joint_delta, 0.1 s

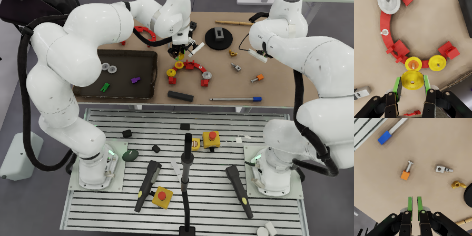R joints -8 -27 19 -147 6 125 -139, 412 -342 150, 7 -5 -100, 55 83 0, 12. L joints -27 9 -13 -115 3 125 87, 451 36 98, -1 -1 -100, -81 59 0, 45. Camera -313 9 1073, 41 2 -91, 4 -100 -1

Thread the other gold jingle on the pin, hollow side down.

L500498501500502498499460
